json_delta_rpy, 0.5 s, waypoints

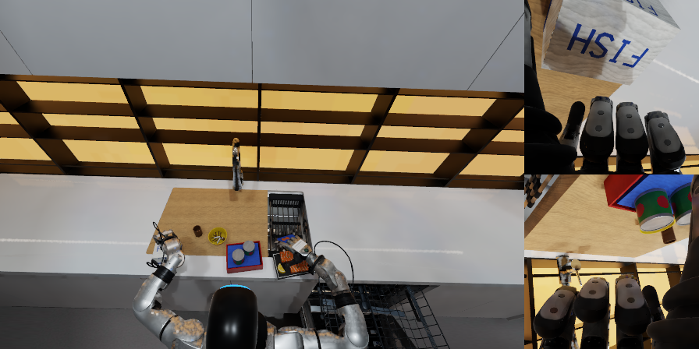R 292 -144 167, 8 62 -78, -77 -46 -44, 75, tips -15 -49 142, -16 -144 143, 3 -82 91, 19 -84 92, 32 -91 84. L 347 329 104, 3 -5 -100, 72 70 -1, 77, tips -12 55 140, -13 152 139, 6 89 85, 19 95 85, 32 100 78. Camera -66 -42 963, 71 -1 -71, 1 -100 3

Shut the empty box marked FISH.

{"right": {"position": {"x": 0.0, "y": 0.1, "z": -0.1}, "rotation": {"roll": 0.0, "pitch": 0.1, "yaw": -0.1}, "grip": 0.97, "thumb": {"thumb_x": 0.1, "thumb_y": -0.3, "thumb_z": 0.1}, "index": {"index_x": 0.2, "index_y": 0.3, "index_z": 0.1}, "little": {"little_x": 0.0, "little_y": 0.0, "little_z": 0.1}}, "left": {"position": {"x": 22.9, "y": 13.3, "z": -28.0}, "rotation": {"roll": -4.2, "pitch": 9.3, "yaw": 15.3}, "grip": 0.97, "thumb": {"thumb_x": 0.1, "thumb_y": 0.3, "thumb_z": 0.1}, "index": {"index_x": 0.1, "index_y": -0.3, "index_z": 0.1}, "ring": {"ring_x": 0.0, "ring_y": 0.0, "ring_z": -0.1}}}
